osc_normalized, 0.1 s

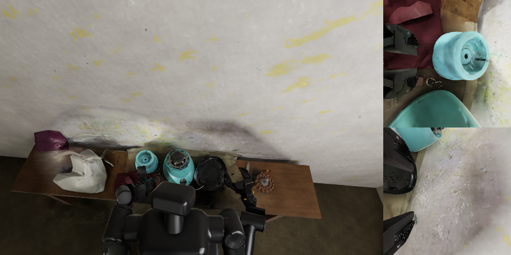R 373 -323 188, 92 28 -26, 28 -96 -1, 82. L 333 211 67, 54 4 -84, 12 -99 3, 29. Camera -85 -45 1393, 53 -2 -85, 1 -100 2

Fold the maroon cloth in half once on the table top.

[0.000, 0.000, 0.000, 0.000, 0.000, 0.000, -1.00, 0.001, -0.004, 0.004, 0.000, 0.000, 0.000, 0.32]
